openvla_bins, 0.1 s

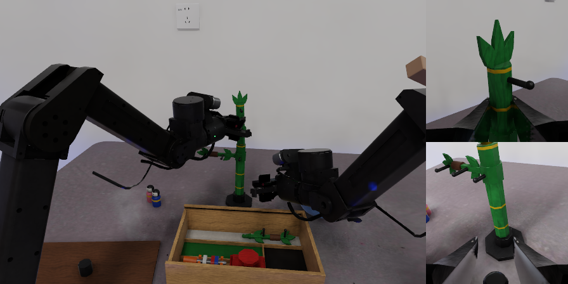R 119 103 722, -50 -1 86, 86 -3 50, 34. L 66 -57 741, 67 -31 67, 74 22 -64, 20. Camera 478, 0 -93 -38

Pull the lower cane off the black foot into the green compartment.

123 126 139 133 128 124 103 128 128 128 128 128 128 20
